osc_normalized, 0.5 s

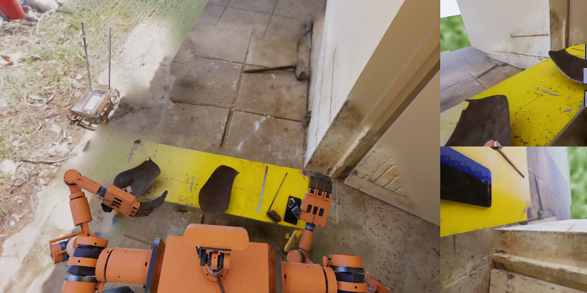R 464 -402 105, 42 13 -90, -46 88 -9, 114, tips -129 -30 147, -226 -162 111, -204 -195 108, -176 -221 95. L 401 426 170, 93 -1 -36, 12 -94 31, 121, tips -132 38 143, -217 178 106, -191 209 105, -161 233 93. Camera -133 -17 1412, 55 4 -83, 8 -100 1

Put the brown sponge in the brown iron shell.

[-0.239, 0.432, -0.099, -0.381, 0.342, 0.569, -1.00, 0.000, 0.000, 0.000, 0.000, 0.000, 0.000, 0.000, 0.000, 0.000, 0.000, 0.000, 0.000, 0.000, 0.000, 0.000, 0.000, 0.000, 0.000, -1.00, 0.000, 0.000, 0.000, 0.000, 0.000, 0.000, 0.000, 0.000, 0.000, 0.000, 0.000, 0.000]
